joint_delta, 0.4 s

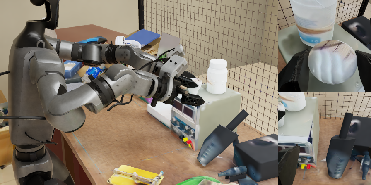R joints -1 -73 -30 -17 84 45 -5, 335 -291 216, 92 10 -38, 10 -99 -1, 79. L joints -93 0 -55 47 -74 26 31, 434 -159 195, 80 -49 -34, -51 -86 2, 51. Camera -120 -972 555, 38 84 -38, 91 -41 0

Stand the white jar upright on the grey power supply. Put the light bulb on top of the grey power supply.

R505498494503502503501501 L493491500502501514501520
